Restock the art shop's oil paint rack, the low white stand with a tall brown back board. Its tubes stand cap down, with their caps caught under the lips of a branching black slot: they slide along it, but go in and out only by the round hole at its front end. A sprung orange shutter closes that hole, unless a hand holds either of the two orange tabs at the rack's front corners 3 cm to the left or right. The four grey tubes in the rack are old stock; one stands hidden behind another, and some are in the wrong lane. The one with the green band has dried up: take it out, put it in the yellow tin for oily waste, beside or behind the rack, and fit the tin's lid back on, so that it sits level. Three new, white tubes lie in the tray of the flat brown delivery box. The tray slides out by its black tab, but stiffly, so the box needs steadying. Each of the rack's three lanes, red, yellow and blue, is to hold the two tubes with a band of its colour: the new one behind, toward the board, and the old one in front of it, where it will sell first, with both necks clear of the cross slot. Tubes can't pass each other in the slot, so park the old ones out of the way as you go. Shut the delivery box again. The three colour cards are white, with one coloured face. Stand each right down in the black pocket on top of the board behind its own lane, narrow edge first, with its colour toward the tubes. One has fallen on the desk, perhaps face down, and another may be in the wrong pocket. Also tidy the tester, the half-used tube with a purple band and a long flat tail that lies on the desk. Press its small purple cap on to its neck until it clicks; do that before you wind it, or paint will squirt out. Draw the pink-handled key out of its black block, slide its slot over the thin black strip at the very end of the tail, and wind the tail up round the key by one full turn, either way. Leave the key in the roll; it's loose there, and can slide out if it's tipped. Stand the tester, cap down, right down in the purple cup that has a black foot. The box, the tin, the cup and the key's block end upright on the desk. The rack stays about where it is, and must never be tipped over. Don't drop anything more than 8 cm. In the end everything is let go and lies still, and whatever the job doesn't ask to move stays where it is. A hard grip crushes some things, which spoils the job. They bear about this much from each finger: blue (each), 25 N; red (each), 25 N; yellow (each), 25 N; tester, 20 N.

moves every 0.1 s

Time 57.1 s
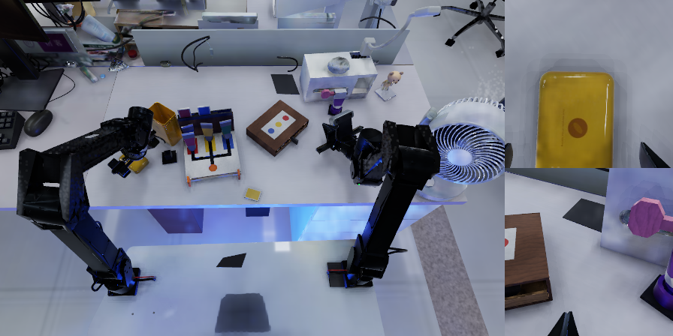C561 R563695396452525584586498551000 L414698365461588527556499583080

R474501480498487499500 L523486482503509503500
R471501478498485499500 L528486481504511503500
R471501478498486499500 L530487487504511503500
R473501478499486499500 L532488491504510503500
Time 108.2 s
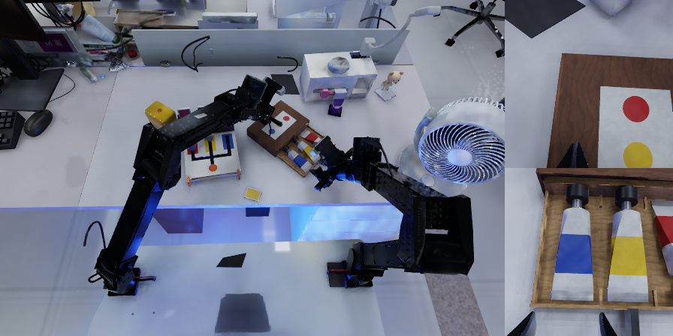C561 R553696358450572548569499573040 L520691406545572553577500436000

L502495502
L501496501
hold
hold
hold
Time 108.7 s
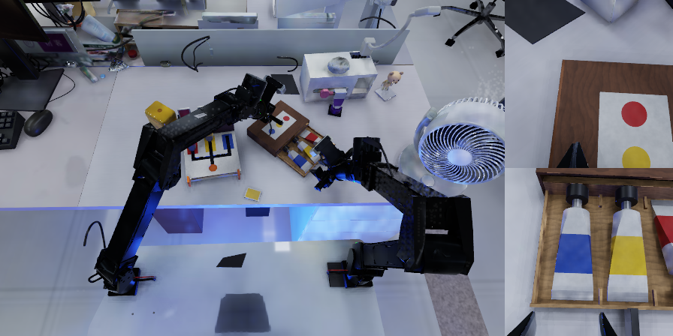C561 R553696358450572548569499573040 L521690407545571554577500436000

hold
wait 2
R495506505
R491511509
R493509509
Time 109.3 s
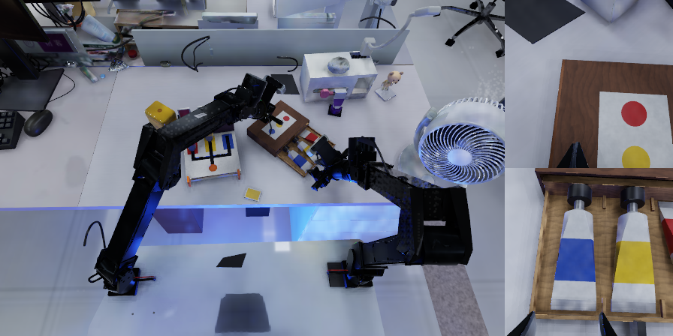C561 R551699360450573547568499573040 L521690407545571554577500436000

R494507508
R494508507
R495508507
R497505505
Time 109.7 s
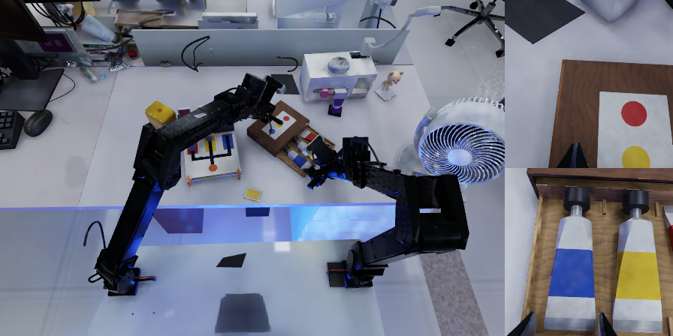C561 R549701362450573548568499573040 L521690407545571554577500436000

R497504504
R496505505
R496506505
R496505506
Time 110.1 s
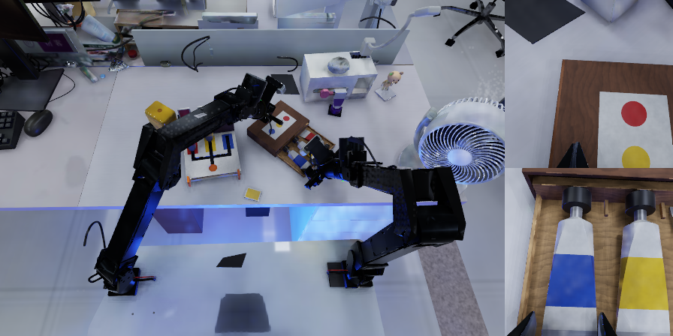C561 R548703363450573547568499573040 L521690407545571554577500436000

R497503505
R499501503
hold
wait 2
R500500501500500501492
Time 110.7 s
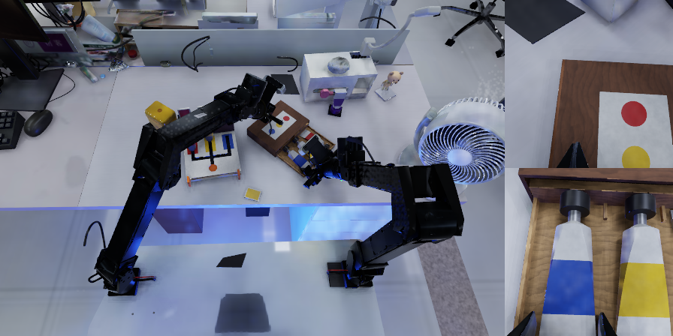C561 R547704364450573548568499573038 L521690407545571554577500436000

R500501501500500500492
R499500500500500500484
R500500500500500500484
R500500500500500500484
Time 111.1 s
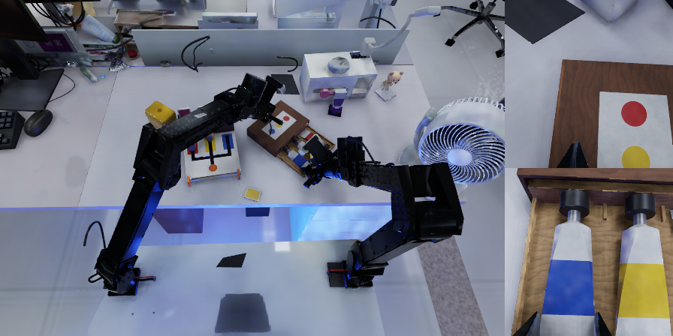C561 R547704364450573548569499573034 L521690407545571554577500436000

R500500500500500500492
R500500500500500500492
R500495500500500500492
R500490500
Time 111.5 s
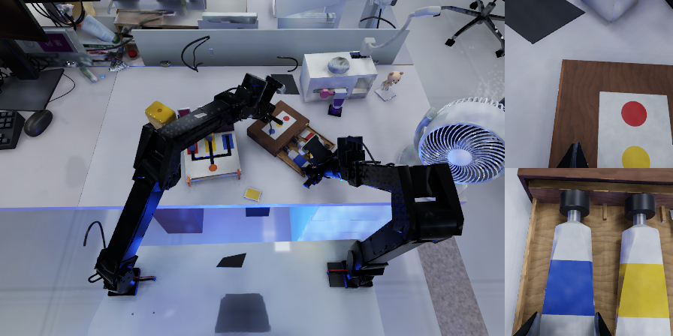C561 R547703364450573548569499573034 L521690407545571554577500436000

R500476498501498499490
R500465495502496498490
R489468495507485490490 L496492496501501499500
R477478495511476482490 L491483492502502498500
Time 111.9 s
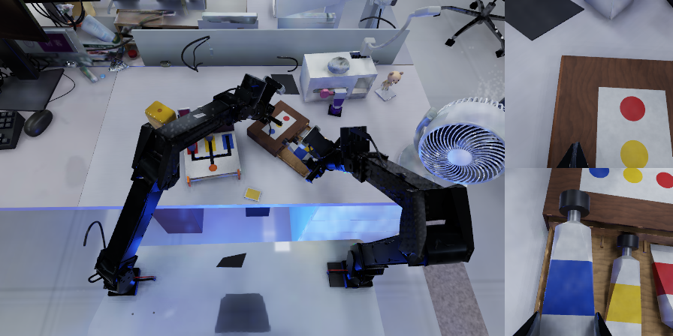C561 R544691364450572548560489579034 L520689405546571553576499436000

R470484496514471478490 L482468485504505496500
R470485498516470477490 L473458480505506495500
R469486500517470477490 L466460475506507494500
R467487500517470477490 L464466472506508494500
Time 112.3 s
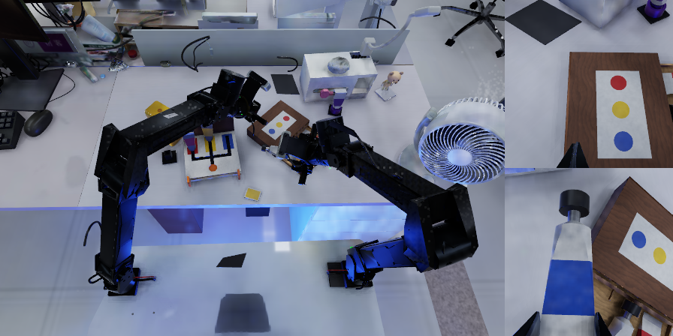C561 R531685363452576545519459589034 L508675396553565553572498431000

R466489500517470477490 L462478469505508494500
R466490500517470477490 L460485467505508494500
R465491501517470477490 L459494465506509494500
R464492501517470477490 L459499465506509494500
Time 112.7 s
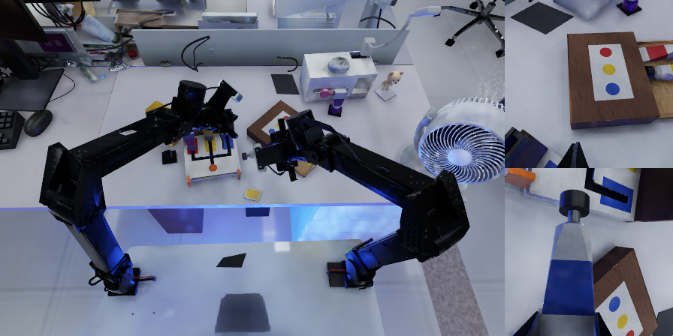C561 R517681363455578544472441576034 L492670381563558552565496425000

R464493501518470476490 L459506466506509494500
R465493501518470476490 L460510466506509494500
R465493501518470476490 L461516466506509495500
R465493501517471477490 L462519466506509495500
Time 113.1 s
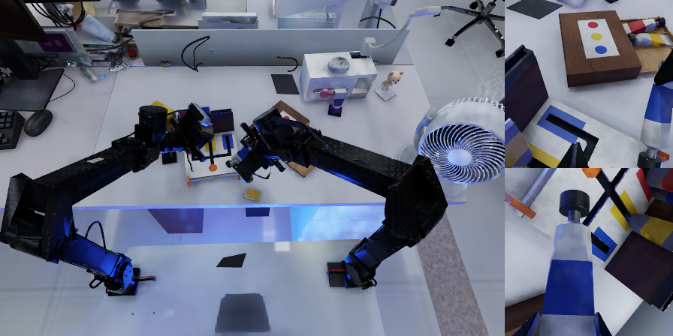C561 R501678363459579546432440542034 L475675367571551549559496419000

R466494501517471477490 L462524466506509494500
R467494501518470476490 L463527467506509494500
R468494501518470476490 L465530468506510494500
R468494501518470476490 L467532468507510494500
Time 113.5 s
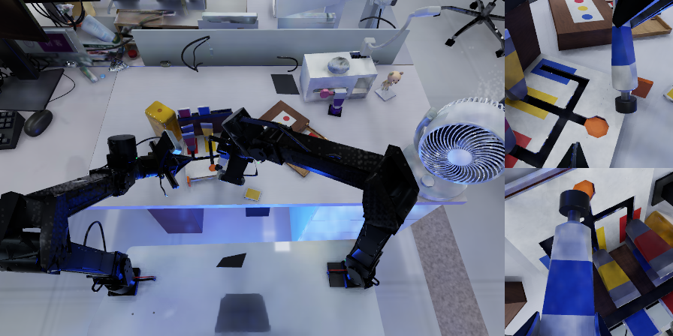C561 R487676362462579548410457499034 L460685355578542546552497414000

R470494501518470476490 L470536469507510494500
R471494501518470476490 L472538469506511495500
R475493502517472477490 L493527480505508496500
R479493501516474479490 L514517489504506497500
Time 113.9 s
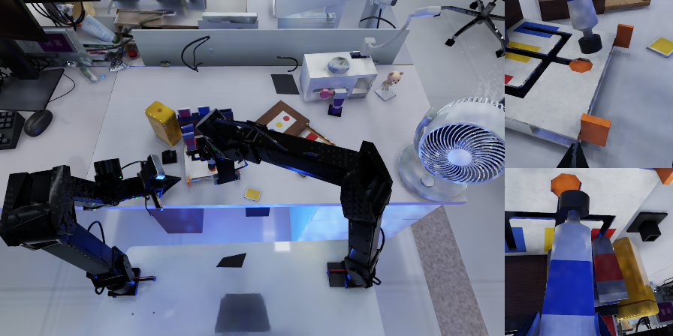C561 R475674362463577551411485458034 L453698346584536541544499410000

R488495501512482484490 L522506498503503498500
R493497501508488489490 L521502501
R499504501505494493490 L520501501
R501511501503497496490 L519502501
